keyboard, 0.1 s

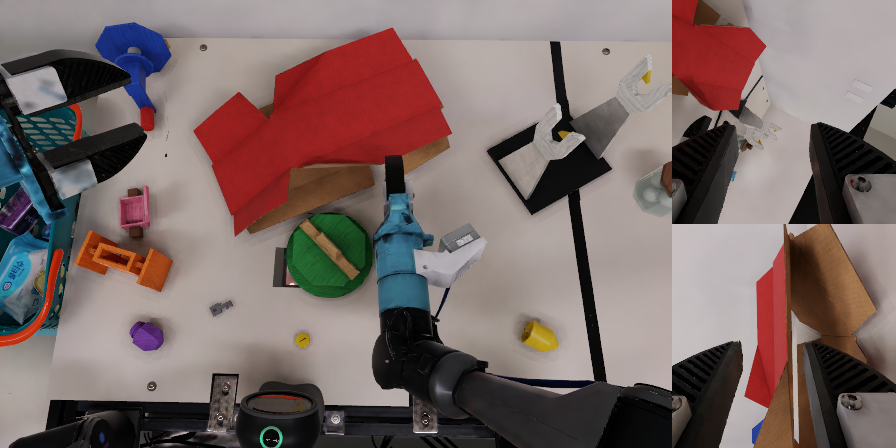R 71 582 234, -1 23 97, 10 97 -23, 40. L -203 391 226, 70 37 61, 4 -87 48, 47. Camera 700, -1 96 27, 100 1 0

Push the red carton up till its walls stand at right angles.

R> a1 f2 w12
